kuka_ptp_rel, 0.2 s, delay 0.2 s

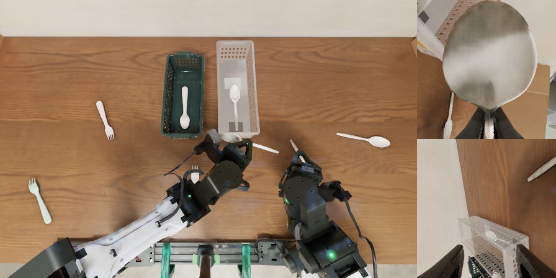R joints 27 40 29 -29 32 114, 248 -234 176, 81 -22 -54, -52 12 -84, 46. L joints -58 93 48 21 -15 -100, 294 -111 166, 71 -59 -39, 34 -21 92, 9. Camera 147 -6 750, 27 0 -96, 0 -100 0

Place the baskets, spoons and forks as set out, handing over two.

R: PTP_REL {A1 -6.41, A2 4.46, A3 3.17, A4 -3.19, A5 -5.93, A6 -0.50}
R: GRIP(45.9)
L: PTP_REL {A1 3.24, A2 -3.72, A3 -0.22, A4 -9.23, A5 6.20, A6 3.83}
L: GRIP(0.0)
